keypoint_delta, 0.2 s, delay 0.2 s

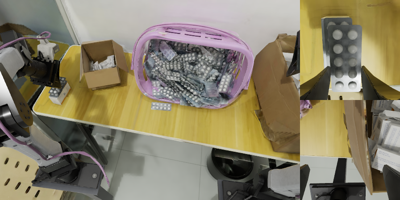R 421 403 348, 8 88 47, 99 0 -15, 87. L -380 615 475, 14 86 49, 97 -3 -23, 36. Camera 716, 0 84 54, 100 0 0

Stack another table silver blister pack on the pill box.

R500500500500500500500500500 L490507503489498508504495505
